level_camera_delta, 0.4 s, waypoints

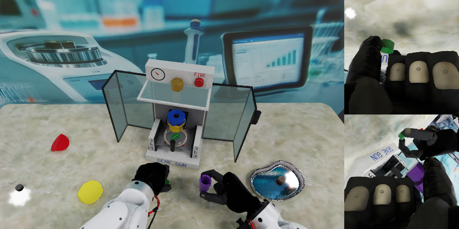R 93 603 290, -98 16 9, -10 -2 -100, 23, tips -33 -108 211, -35 -153 209, -15 -109 143, -2 -110 132, 8 -111 124. L -17 676 344, 58 79 19, -33 1 95, 18, tips -22 114 208, -23 152 206, -10 112 139, 3 112 130, 13 114 120. Camera 715, 0 72 70, 100 0 0

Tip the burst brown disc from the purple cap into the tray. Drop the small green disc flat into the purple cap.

R494500500499506500484t500500500 L508406473501509498482t500500500i500500500
